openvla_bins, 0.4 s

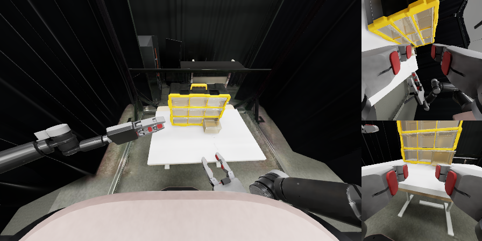R 185 231 639, -29 -66 70, 96 -22 20, 80. L -104 13 591, 89 -27 36, 21 -45 -87, 61. Base. Camera 681, 0 -66 -75

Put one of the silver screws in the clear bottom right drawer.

128 128 128 128 128 128 193 128 128 128 128 128 128 145 139 117 128
